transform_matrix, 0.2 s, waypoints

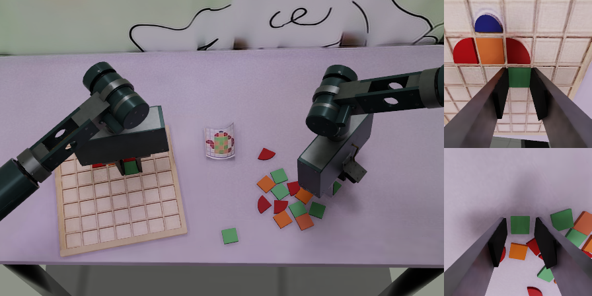R 463 -187 23, -11 -13 -99, -74 67 0, 33. L 511 180 21, 0 0 -100, 15 -99 0, 24. Camera 61 30 953, 46 -2 -89, -4 -100 0
right matrix: -0.663 -0.740 -0.114 0.463 -0.729 0.673 -0.128 -0.187 0.171 -0.002 -0.985 0.023; gripper: 0.033
left matrix: 0.989 0.150 0.003 0.511 0.150 -0.989 -0.005 0.180 0.002 0.005 -1.000 0.021; gripper: 0.024

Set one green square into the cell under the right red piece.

right matrix: -0.660 -0.743 -0.110 0.461 -0.732 0.669 -0.127 -0.190 0.168 -0.003 -0.986 0.021
left matrix: 0.987 0.159 0.003 0.511 0.159 -0.987 -0.005 0.180 0.002 0.005 -1.000 0.021; gripper: 0.039
